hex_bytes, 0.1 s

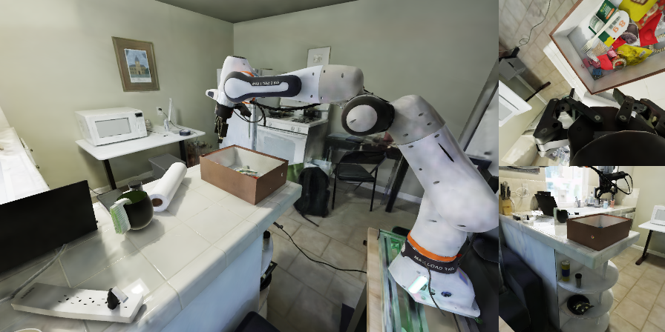R -140 263 875, -27 95 16, 27 23 -93, 87. Camera 471, 1 42 91, 100 -2 0

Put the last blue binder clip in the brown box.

800800800800800800000
